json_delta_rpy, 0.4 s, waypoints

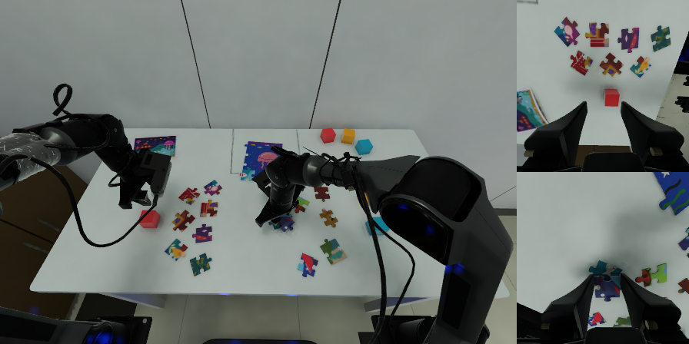R 288 -57 27, -2 -3 -100, 66 -75 0, 43. L 310 288 127, -1 0 -100, -100 -2 1, 56. Camera 9 0 617, 60 1 -80, 0 -100 -1

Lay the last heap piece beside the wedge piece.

{"right": {"position": {"x": -15.3, "y": -50.1, "z": 1.8}, "rotation": {"roll": 1.0, "pitch": -1.0, "yaw": 0.5}, "grip": 0.39}, "left": {"position": {"x": -0.1, "y": -0.3, "z": -0.3}, "rotation": {"roll": -0.1, "pitch": 0.0, "yaw": 0.0}}}
